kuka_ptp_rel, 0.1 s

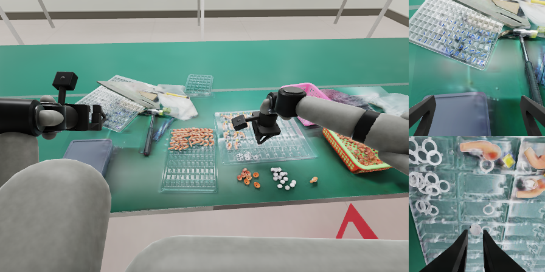R joints -44 33 -55 -90 -27 33 -75, 545 -135 29, 0 2 -100, 99 13 1, 16. L joints 12 33 39 -138 28 79 -21, 500 397 162, 75 1 -66, 0 -100 -1, 89. Torso joints 559. Base. Camera 67 57 556, 68 0 -73, 2 -100 1

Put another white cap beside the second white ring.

R: PTP_REL {A1 -0.76, A2 3.86, A3 -0.90, A4 -4.72, A5 1.32, A6 0.24, A7 -0.04}
R: GRIP(17.1)
L: GRIP(88.9)
